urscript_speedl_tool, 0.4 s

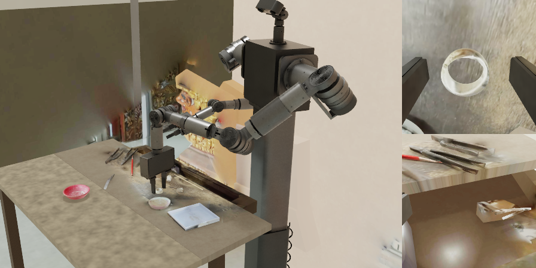R -174 787 2166, -87 37 -33, -35 -1 94, 80. L -170 841 1671, 0 100 0, 63 0 78, 51. Camera 859, 0 34 94, 100 0 0

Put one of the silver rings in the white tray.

speedl(in_tool([0.000, 0.000, 0.000, 0.00, 0.00, 0.00]), a=5) # right
rq_move(0) # right
speedl(in_tool([-0.002, -0.003, 0.002, 0.00, 0.00, 0.00]), a=5) # left
rq_move(255) # left
